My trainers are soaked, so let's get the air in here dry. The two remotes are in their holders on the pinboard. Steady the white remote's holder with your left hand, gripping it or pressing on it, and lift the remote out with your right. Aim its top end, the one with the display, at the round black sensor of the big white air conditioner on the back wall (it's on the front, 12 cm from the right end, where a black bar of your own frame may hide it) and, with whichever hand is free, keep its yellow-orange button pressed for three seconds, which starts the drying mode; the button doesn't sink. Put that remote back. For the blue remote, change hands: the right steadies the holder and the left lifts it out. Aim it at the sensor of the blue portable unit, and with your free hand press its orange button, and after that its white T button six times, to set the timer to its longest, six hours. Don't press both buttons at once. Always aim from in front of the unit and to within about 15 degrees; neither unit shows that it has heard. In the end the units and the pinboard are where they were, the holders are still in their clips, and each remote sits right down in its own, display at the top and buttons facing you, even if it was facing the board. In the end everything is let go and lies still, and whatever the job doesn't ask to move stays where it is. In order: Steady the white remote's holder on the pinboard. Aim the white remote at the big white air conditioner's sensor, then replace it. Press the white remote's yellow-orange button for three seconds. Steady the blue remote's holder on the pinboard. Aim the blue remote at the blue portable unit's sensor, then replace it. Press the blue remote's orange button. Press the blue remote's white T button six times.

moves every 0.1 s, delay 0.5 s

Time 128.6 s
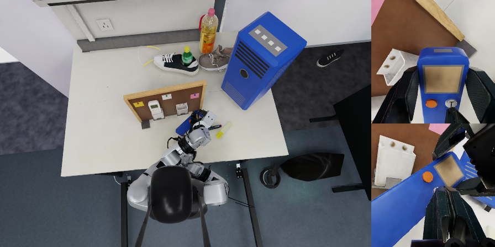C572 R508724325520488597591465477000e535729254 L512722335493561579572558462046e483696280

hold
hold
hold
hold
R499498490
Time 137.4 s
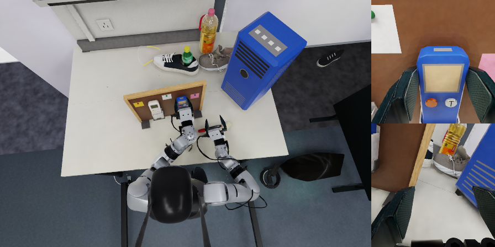C572 R531723333482501598591463517065e563710250 L493703347480502598598502520063e470714275

L506488476503505499500
L502489480503508499500
L501490486503508499500
L503492488502508499500
L502492490502508498500
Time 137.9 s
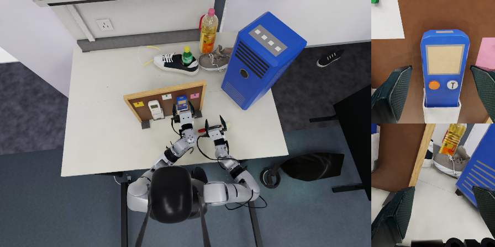C572 R531723333482501598591463517065e563710250 L494704341481504598598501519065e469717272

L501493490502508498500
L501493490502507498500
L501494490502507498500
L501494490502507498500
L501494492502505499500
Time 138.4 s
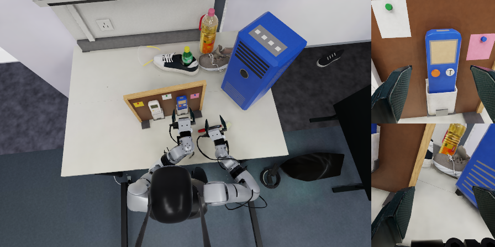C572 R531723333482501598591463517065e563710250 L494703335490502599599502510065e466720269

L502494495501503499500
L501495498
L500496499
L499495499
L499495500
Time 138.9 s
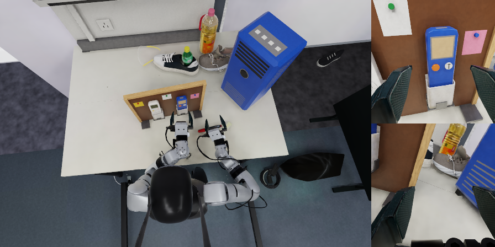C572 R531723333482501598591463517065e563710250 L493702332500502600600501500065e462722267

L499496500
L500497500
L500497500
hold
hold
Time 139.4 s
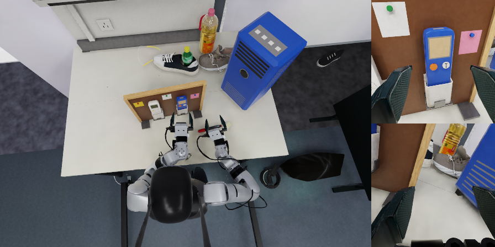C572 R531723333482501598591463517065e563710250 L494702331501502600600501499065e461722267

hold
hold
hold
hold
hold
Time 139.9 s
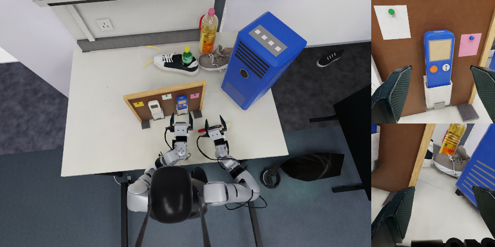C572 R531723333482501598591463517065e563710250 L494701331501501600600501499065e461722267

hold
hold
hold
hold
hold
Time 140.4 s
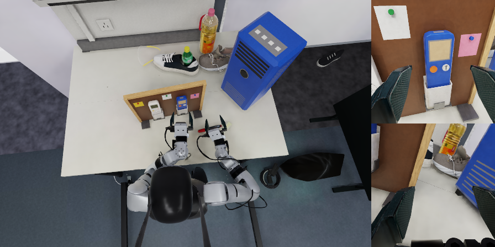C572 R531723333482501598591463517065e563710250 L494701331501501600600501499065e461722268

hold
hold
hold
hold
hold
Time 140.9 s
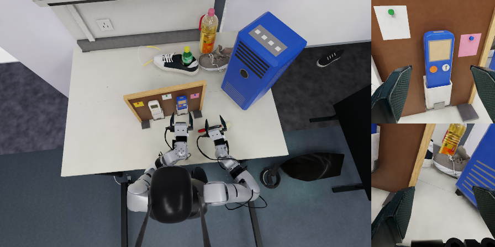C572 R531723333482501598591463517065e563710250 L494701331501501600600501499065e461722268

done
